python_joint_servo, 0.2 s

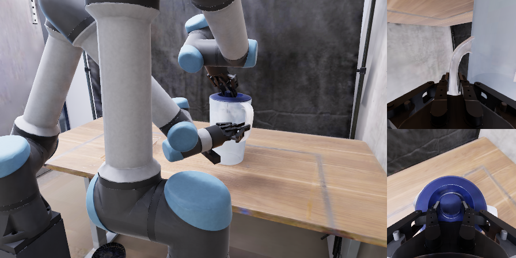R joints -178 -85 109 -144 -108 28, 593 -165 283, 48 -28 -83, -50 -87 0, 42. L joints -242 -63 115 -58 -291 7, 515 -241 178, 75 -65 11, 65 76 7, 17. Camera -367 -376 486, 88 33 -34, 35 -94 0
right.servo_j([-3.099, -1.486, 1.910, -2.512, -1.880, 0.485])
right.gripper.move(0.042)
left.servo_j([-4.224, -1.108, 2.002, -1.010, -5.075, 0.118])
left.gripper.move(0.017)

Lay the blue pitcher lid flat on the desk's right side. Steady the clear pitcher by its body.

right.servo_j([-3.099, -1.495, 1.893, -2.484, -1.880, 0.485])
right.gripper.move(0.002)
left.servo_j([-4.225, -1.108, 2.002, -1.010, -5.073, 0.118])
left.gripper.move(0.000)
